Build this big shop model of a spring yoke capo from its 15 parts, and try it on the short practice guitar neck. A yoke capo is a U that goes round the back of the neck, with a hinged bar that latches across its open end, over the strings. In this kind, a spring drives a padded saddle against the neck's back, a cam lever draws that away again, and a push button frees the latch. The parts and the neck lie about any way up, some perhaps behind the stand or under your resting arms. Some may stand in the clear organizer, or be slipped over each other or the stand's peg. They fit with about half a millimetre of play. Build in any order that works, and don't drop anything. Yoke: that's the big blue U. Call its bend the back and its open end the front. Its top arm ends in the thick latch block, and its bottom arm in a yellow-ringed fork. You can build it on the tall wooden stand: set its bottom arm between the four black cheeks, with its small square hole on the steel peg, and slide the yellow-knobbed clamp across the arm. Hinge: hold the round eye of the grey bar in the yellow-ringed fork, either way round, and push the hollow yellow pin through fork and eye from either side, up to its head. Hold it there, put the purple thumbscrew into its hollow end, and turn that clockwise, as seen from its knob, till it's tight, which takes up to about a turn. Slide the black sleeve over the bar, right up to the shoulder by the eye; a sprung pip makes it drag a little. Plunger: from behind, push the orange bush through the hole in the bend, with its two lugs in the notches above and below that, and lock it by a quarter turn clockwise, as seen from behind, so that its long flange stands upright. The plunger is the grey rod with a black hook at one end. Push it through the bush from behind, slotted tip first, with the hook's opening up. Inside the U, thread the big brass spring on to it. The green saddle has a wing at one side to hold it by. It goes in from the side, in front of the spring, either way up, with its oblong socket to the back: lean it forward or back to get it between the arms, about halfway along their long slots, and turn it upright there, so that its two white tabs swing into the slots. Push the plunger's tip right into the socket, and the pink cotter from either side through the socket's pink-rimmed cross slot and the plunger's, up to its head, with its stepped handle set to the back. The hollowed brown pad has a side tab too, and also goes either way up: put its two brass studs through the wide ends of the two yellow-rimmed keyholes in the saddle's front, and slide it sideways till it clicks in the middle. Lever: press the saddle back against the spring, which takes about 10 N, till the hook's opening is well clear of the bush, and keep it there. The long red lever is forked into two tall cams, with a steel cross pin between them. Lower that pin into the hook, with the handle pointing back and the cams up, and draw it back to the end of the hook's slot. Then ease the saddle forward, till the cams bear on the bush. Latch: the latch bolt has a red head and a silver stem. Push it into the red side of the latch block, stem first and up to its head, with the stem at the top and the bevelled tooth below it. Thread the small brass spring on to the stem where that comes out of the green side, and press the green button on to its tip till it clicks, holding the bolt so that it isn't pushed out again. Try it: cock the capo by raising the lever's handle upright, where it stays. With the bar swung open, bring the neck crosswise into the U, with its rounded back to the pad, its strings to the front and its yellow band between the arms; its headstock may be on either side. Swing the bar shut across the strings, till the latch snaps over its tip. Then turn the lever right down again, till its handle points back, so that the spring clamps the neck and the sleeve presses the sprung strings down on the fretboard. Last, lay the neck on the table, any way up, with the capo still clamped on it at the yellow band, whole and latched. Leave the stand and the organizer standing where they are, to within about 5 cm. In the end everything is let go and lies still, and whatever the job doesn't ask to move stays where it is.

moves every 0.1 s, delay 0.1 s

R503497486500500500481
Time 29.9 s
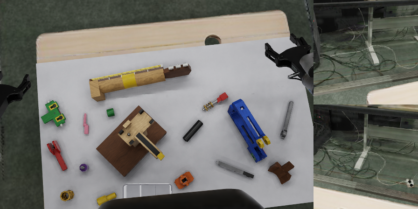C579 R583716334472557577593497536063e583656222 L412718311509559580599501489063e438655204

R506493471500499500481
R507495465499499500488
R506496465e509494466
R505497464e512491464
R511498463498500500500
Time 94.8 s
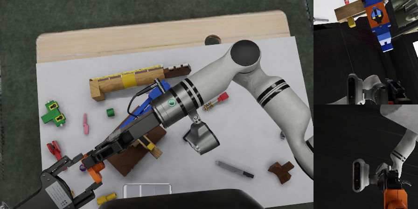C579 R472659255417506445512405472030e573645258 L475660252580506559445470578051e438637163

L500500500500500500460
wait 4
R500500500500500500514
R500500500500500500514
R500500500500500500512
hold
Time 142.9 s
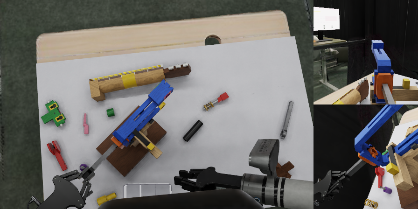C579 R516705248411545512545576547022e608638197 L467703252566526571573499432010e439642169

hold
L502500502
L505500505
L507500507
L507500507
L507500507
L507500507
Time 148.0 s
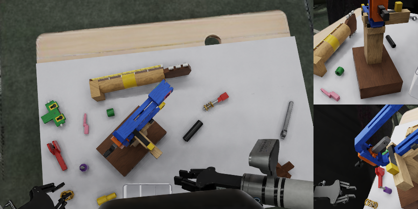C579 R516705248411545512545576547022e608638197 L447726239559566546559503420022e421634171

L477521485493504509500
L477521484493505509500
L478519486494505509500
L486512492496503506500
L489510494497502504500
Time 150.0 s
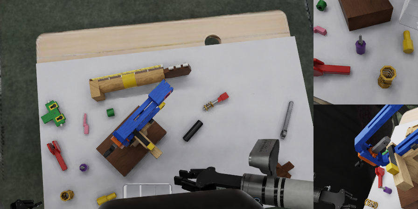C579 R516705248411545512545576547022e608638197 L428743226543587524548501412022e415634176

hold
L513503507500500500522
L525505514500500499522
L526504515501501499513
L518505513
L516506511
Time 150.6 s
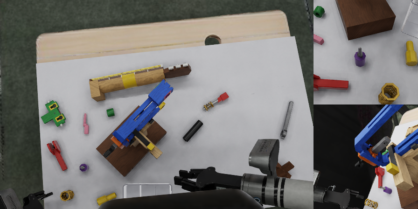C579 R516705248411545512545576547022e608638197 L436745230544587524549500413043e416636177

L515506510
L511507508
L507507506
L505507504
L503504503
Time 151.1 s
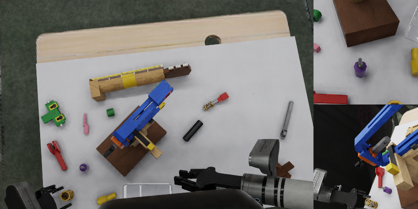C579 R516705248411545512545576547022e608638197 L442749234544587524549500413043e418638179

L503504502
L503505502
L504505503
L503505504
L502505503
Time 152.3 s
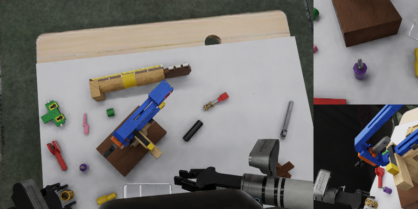C579 R516705248411545512545576547022e608638197 L444752235544587524548500412037e420641181

L500500500500500500471
L500500499500500500475
L500500499500500500475
L500500500500500500475
L500492500
L500485500
L499480497
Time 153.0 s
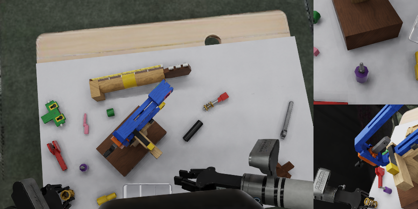C579 R516705248411545512545576547022e608638197 L444750236544586525548500413026e419640180

L499478496
L498487497
L498497497
L499500497
L499500498
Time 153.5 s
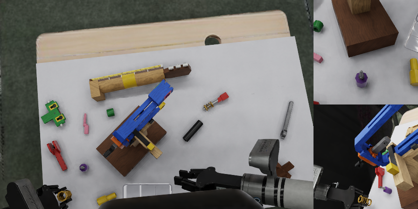C579 R516705248411545512545576547022e608638197 L444743235544587524548500412026e417636177

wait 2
L501487507505506503490
L502475514510511506490
L504472517512512507490
L505474515511512507490
L507475516511512507490
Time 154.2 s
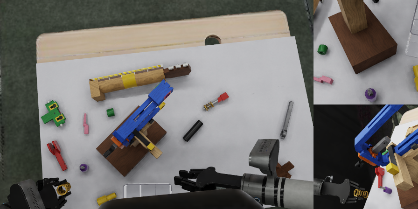C579 R516705248411545512545576547022e608638197 L446734242541586530534516407026e416632173

L507476517512512507490
L509477517512513507490
L510477517511512507490
L511477518511512507490
L511478518512512508490
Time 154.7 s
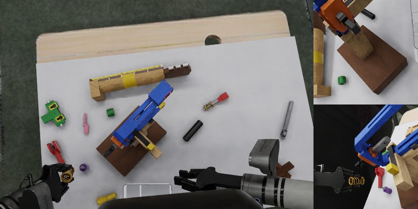C579 R516705248411545512545576547022e608638197 L451721251539583540509539409026e415629170

L512478518512513508490
L513478518512513507490
L514478519512513507490
L514479519512512507490
L516479520512512507490
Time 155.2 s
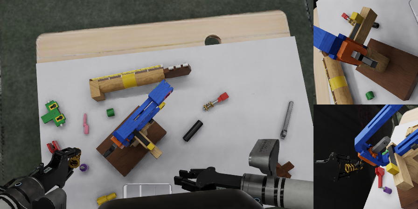C579 R516705248411545512545576547022e608638197 L458709261538579549482558421026e415629171

L517479521512512506490
L518479521512513506490
L518479521512513507490
L519480520512513507490
L519481520512513506490
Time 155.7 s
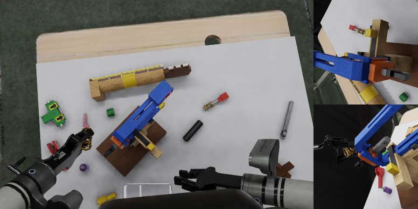C579 R516705248411545512545576547022e608638197 L466699271540572556457569442026e414632175

L519481520513513505490
L520480520513513505490
L521481520512513505490
L522481521513513506490
L522482521513512506490
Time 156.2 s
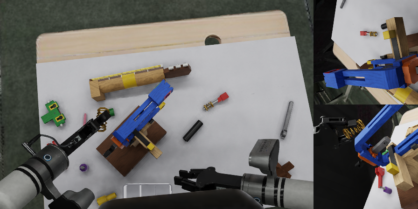C579 R516705248411545512545576547022e608638197 L476690281547564561439573471026e412635184

L523482521512512507490
L524482522512512508490
L525482521512512508490
L526483521512512507490
L526484521512512508490
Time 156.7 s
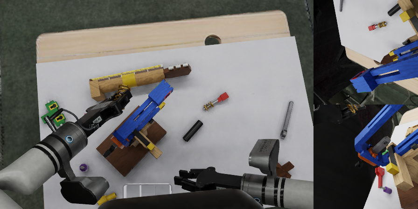C579 R516705248411545512545576547022e608638197 L488681292552557563426567501026e412641197

L526486519512512507490
L524488516510511505490
L518491513508508504490
L516492511506506503490
L513495508505505502490
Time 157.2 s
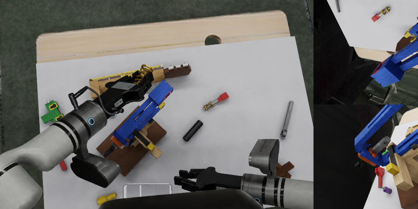C579 R516705248411545512545576547022e608638197 L498676300558552563421556526026e413642211

L511495506504504502490
L509496505503503502490
L508497505503503501490
L506498504502503501490
L506497503502502501490
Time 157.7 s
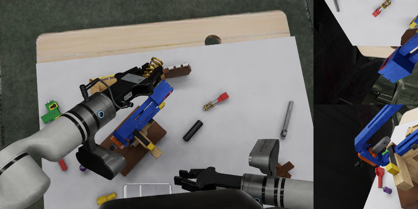C579 R516705248411545512545576547022e608638197 L503674303560550562422552534026e414643216

L505497503502502501490
L505499503502502501490
L504498502
L502499501
L502499500
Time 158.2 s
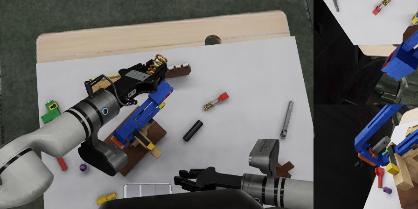C579 R516705248411545512545576547022e608638197 L505673305561549562422550537026e415642219

hold
hold
hold
R499486515494504500519
R499473530487507501519
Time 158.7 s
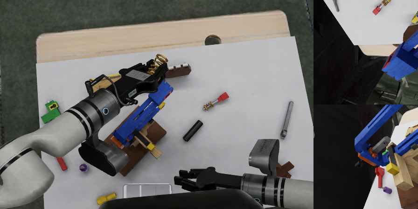C579 R516703248411545512545578543026e609638198 L505673305561549562422550537026e415643219

R499468537488507501512
R500469535487507501500
R499468535487506502500
R499468536487507502500
R498467535487507501500e509494534
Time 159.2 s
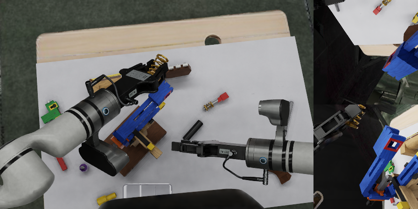C579 R515687266412545512547588512041e617635213 L505673305561549562422550538026e415643219

R499467535487506501500e507493535
R498467534488506502500
R498467534487507502500
R498468534486507501500
R499468535486507501500
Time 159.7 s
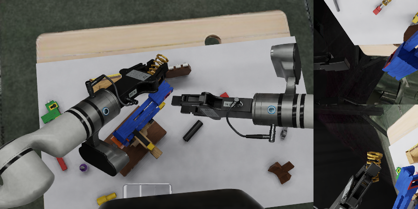C579 R514670285412545513543588480041e620630231 L505673305561549562422550538026e415643219

R499481520493503501500
R499494505
hold
hold
hold
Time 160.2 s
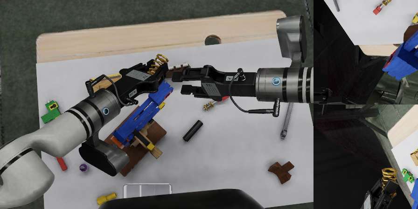C579 R514663292412546513541587471041e620626241 L505673305561549562422550538026e415643219

R497507513
R493514526
R491512525500501500500
R490510518
R491510517
R491509515
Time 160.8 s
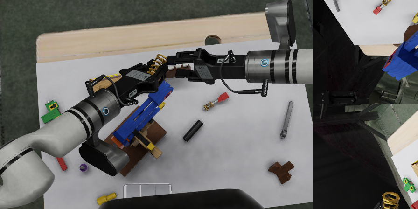C579 R511669302412546514541586470041e615629248 L505673305561549562422550538026e415643219

R494504507
R493504503
R492505503e492508502
R492505503e492508501
R495502502
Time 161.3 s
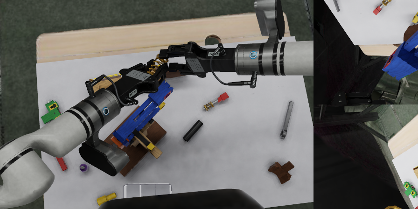C579 R508672306412546513541586470041e611632251 L505673305561549562422550538026e415643219

R496502501
R495503501
R494504501
R494503502
R494503502
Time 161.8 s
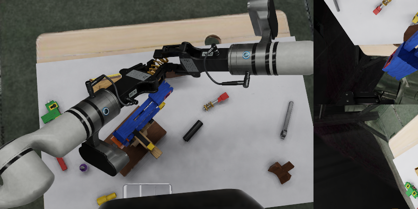C579 R505674306412546513541586471041e609633252 L505673305561549562422550538026e415643219

R497502502
hold
hold
hold
hold
R500500500500501501460
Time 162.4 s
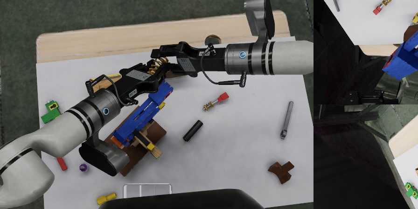C579 R504674307412546513541586470041e608634253 L505673305561549562422550538026e415643219

R500500500500501501460
R500499500500500500473
R500499500500500500476
R500499500500500500476
R500500500500500500476
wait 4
L500500500500500500514
L500500500500500500514
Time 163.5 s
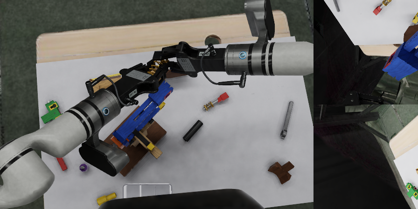C579 R504674307412546514540587470026e608634252 L505673304561549562422550538026e415643219

L500500500500500500511
hold
hold
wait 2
L492494493
L485488486
